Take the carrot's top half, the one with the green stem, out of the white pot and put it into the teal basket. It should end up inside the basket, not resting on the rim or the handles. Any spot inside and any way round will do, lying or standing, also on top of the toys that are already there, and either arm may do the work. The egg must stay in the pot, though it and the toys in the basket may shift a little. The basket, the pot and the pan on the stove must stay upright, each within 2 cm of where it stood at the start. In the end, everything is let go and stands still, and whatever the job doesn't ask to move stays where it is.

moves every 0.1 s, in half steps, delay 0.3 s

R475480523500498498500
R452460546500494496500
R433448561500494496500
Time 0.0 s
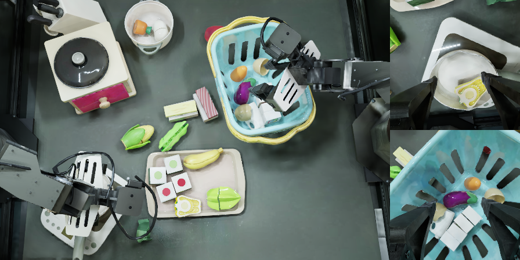C577 R529695317442576529557513581060 L445707260503600507487507401059

R431448559500496496500
R432452553498494496500
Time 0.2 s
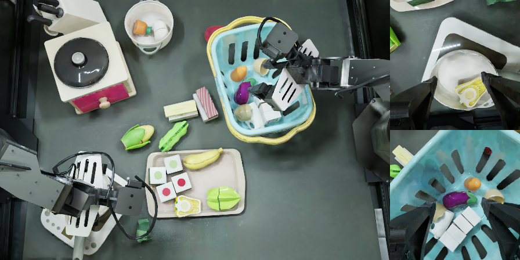C577 R528695317443577528556512582060 L445707260503600507487507401059

R448462538
R446468542500496500500
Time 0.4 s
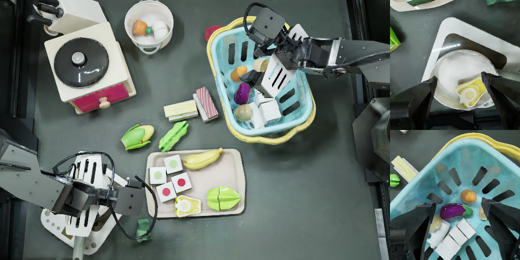C577 R524692323445579527554509584060 L445707260503600507487507401059

R438474545500492496500
R430472553502488496500
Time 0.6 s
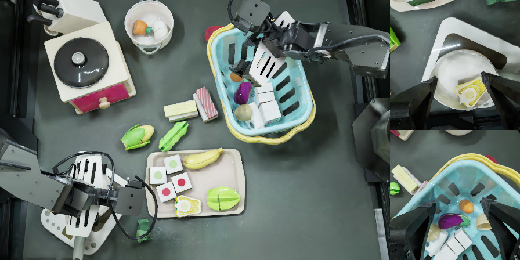C577 R517689328447581526552508585060 L445707260503600507487507401059

R446474542500492498500
R444482542500492498491
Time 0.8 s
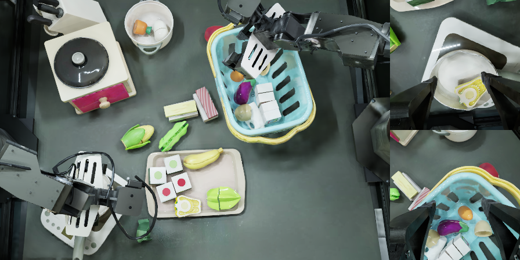C577 R515688330447581525551507585060 L445707260503600507487507401059

R436490543500490496491
R428494551502488494495
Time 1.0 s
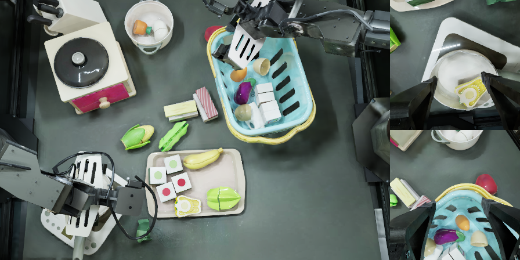C577 R508687335449583522548505588060 L445707260503600507487507401059

R446488540502490498500
R446496538500490498495
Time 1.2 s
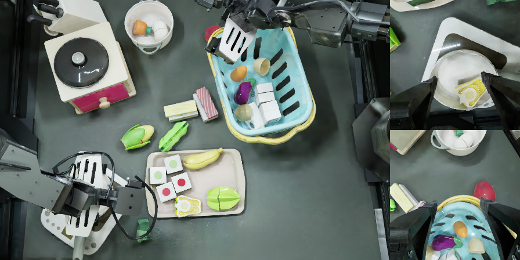C577 R504688338451584521545505589054 L445707260503600507487507401059

R440500541500490498495
R432508545500488496500
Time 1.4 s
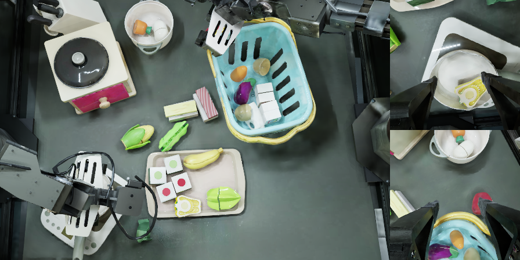C577 R499689342453586519542503591051 L445707260503600507487507401059

R448500536502490500500
R448502534502492502500
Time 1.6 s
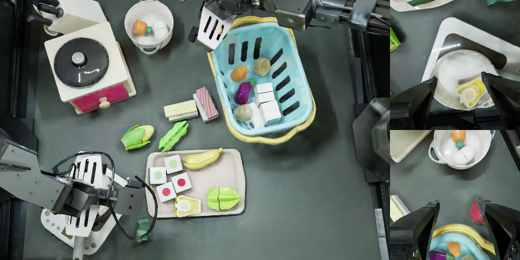C577 R495691344454587517539503592048 L445707260503600507487507401059

R444508538500490500500
R438514541500490500500
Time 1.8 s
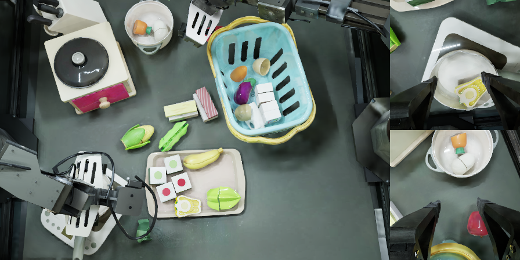C577 R490694348456589515535502594047 L445707260503600507487507401059

R450502534500492502500
R457496530502494502500
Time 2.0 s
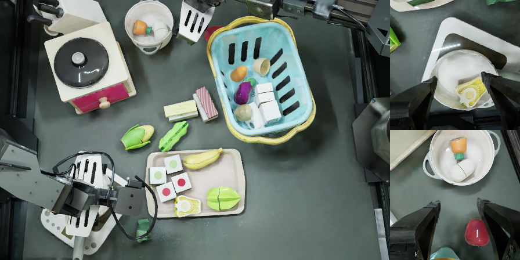C577 R486697350457589513533502595047 L445707260503600507487507401059

R459490526502496504500
R463492524502496504500
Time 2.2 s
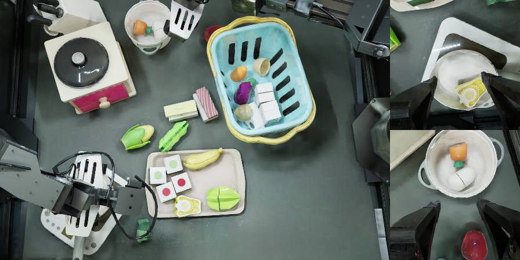C577 R483701352458590512530502595047 L445707260503600507487507401059

R467486523502496506500
R473482519502498506500
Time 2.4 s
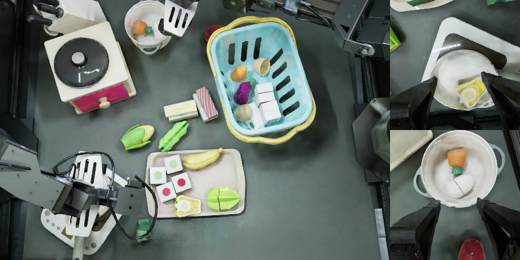C577 R480703355459591510528502596047 L445707260503600507487507401059

R477476517504498506500
R477474515504498506500
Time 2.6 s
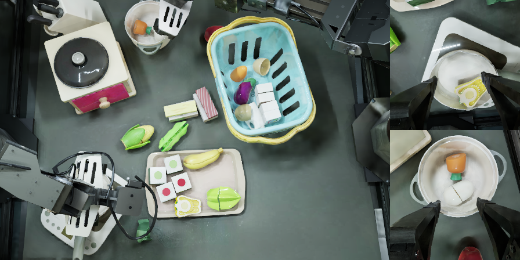C577 R477706356460591509527502596047 L445707260503600507487507401059

R479472515504498506500
R479472515502498506500
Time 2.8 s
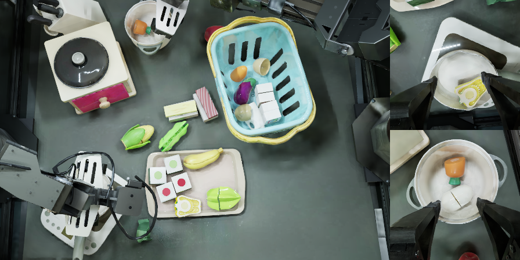C577 R475708358461591509526502596047 L445707260503600507487507401059

R479470515504498506500
R483470513504498506500
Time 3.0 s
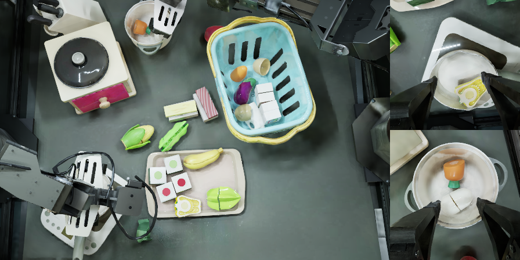C577 R474709358461592508526502597047 L445707260503600507487507401059

R488466509504498506500
R490464510504500508500
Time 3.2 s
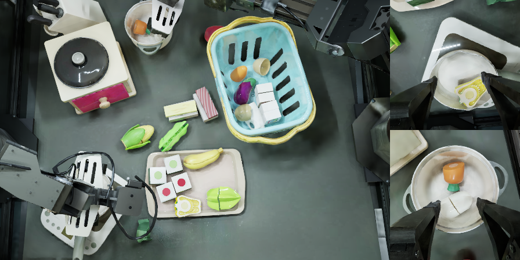C577 R473710359461592508525502597047 L445707260503600507487507401059

R492462508504500508500
R492460508504500508500
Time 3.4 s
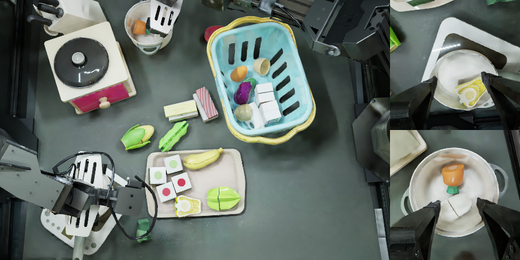C577 R472711359461592508525502597047 L445707260503600507487507401059

R494462508502500506500
R494464508502500506500
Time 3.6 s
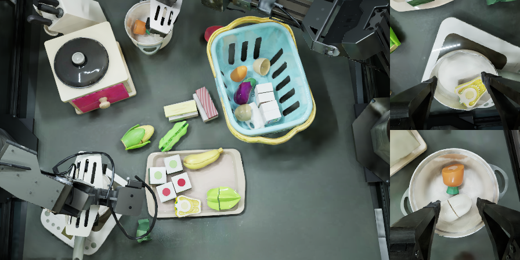C577 R472711359461592508525502597047 L445707260503600507487507401059

R494470506502500506500
R496476502
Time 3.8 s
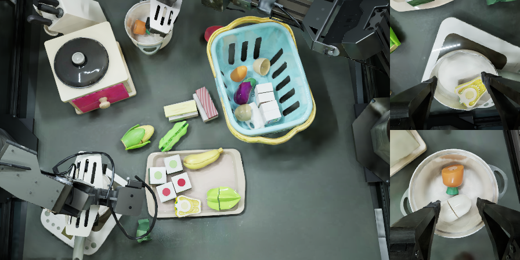C577 R472710359461592508525502597047 L445707260503600507487507401059

R496480500
R498484500
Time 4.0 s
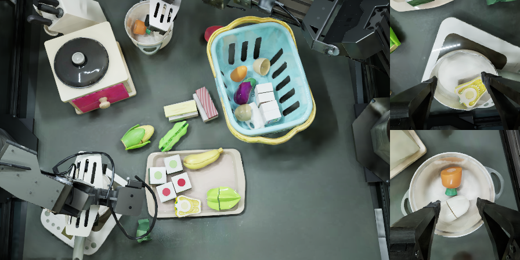C577 R472709360460591508525502597047 L445707260503600507487507401059

R498490500
R500496500
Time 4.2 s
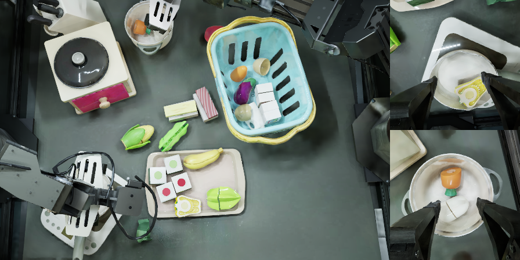C577 R471708360460591508525502597047 L445707260503600507487507401059

hold
hold
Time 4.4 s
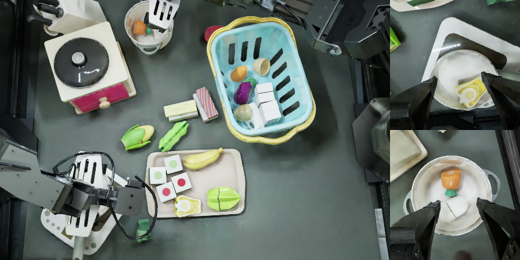C577 R471707360459591509525502597047 L445707260503600507487507401059

hold
hold
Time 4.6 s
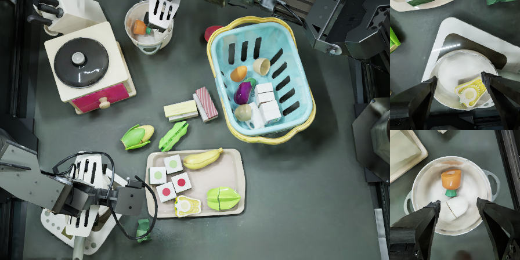C577 R471706360459591509525502597047 L445707260503600507487507401059

hold
R486518493500504498500
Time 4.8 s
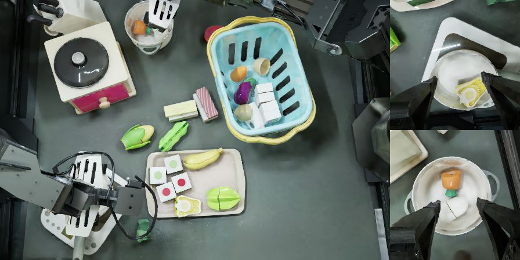C577 R471706360458591509524502597047 L445707260503600507487507401059

R471532487500510496500
R465554486500506496500
R469574483498500494500
R477572485
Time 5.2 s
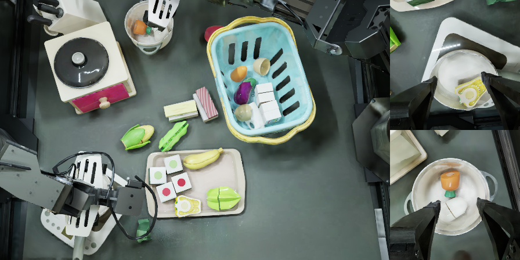C577 R470705361458590510527502596047 L445707260503600507487507401059

R482562493
R486556493
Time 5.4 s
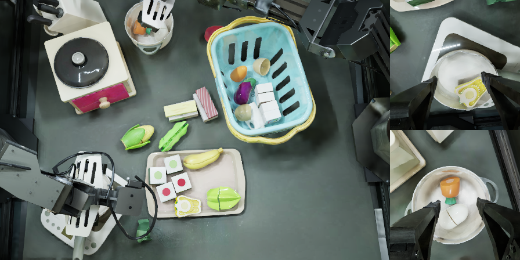C577 R468706361458590512529501596047 L445707260503600507487507401059

R488552491
R490550490
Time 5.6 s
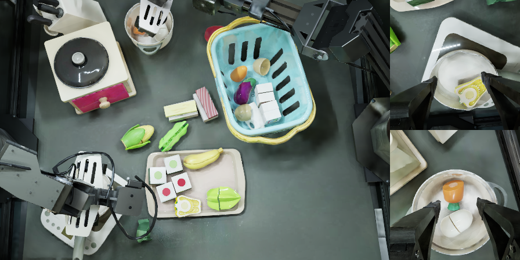C577 R465711361458590511528501596047 L445707260503600507487507401059

R488546489
R490548490
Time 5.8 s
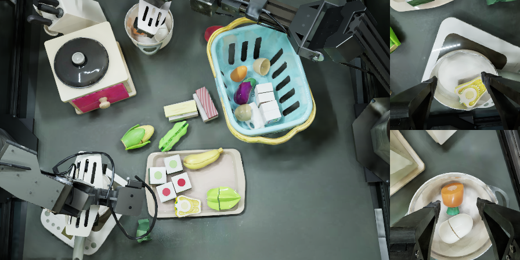C577 R464713361458590511528501596047 L445707260503600507487507401059

R489546487
R493542486
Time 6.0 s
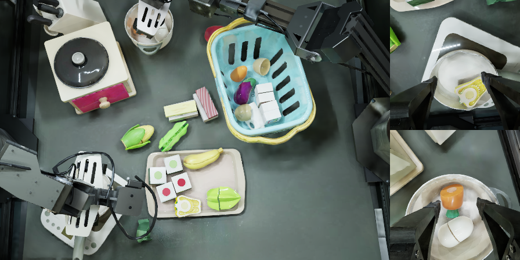C577 R464714362458590511529501596047 L445707260503600507487507401059

R495536486
R499532488
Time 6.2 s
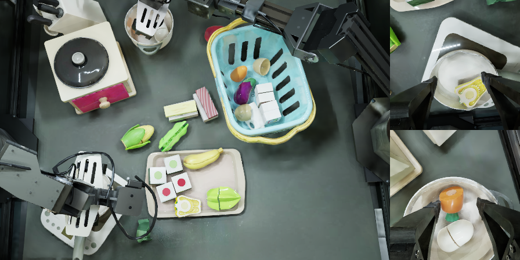C577 R463716362458590512529501596047 L445707260503600507487507401059

R499530488
R499532486
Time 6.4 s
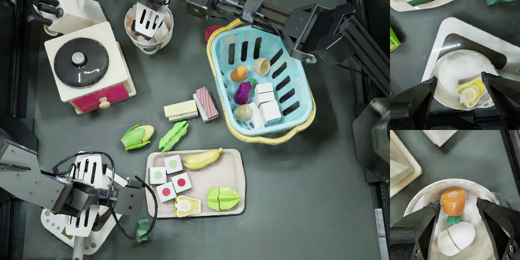C577 R463717362458590511529501596047 L445707260503600507487507401059

R499532486
R499524488
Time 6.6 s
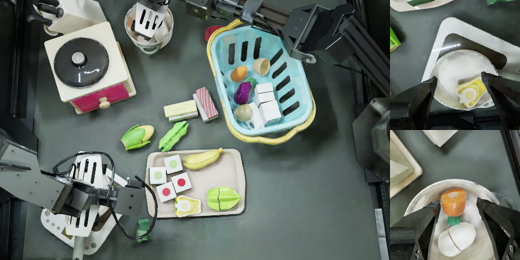C577 R462717362458590511529501596047 L445707260503600507487507401059

R498514492
R500508496
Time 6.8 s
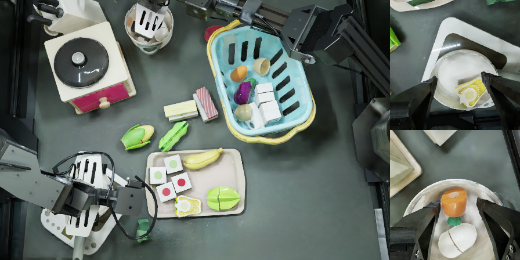C577 R462718361459590511529501596047 L445707260503600507487507401059

hold
hold
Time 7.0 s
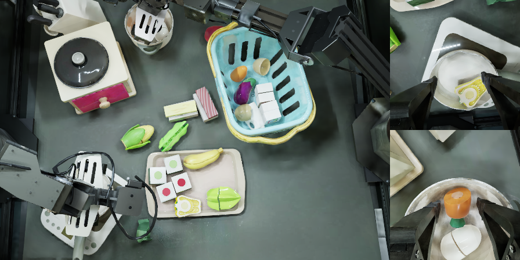C577 R462720360460591510528501596047 L445707260503600507487507401059

hold
R500502500500500500460
